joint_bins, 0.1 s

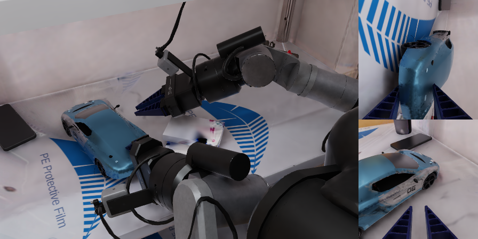R joints -57 -18 32 -78 -57 42 -107, 551 130 43, 50 78 -38, 84 -54 0, 20. L joints 3 15 -13 -148 -12 73 -24, 414 215 44, 89 10 -45, 45 5 89, 47. Camera -61 405 553, 66 -41 -63, -53 -85 0

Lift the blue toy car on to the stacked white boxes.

128 128 128 128 128 128 128 49 126 131 132 127 134 130 129 7
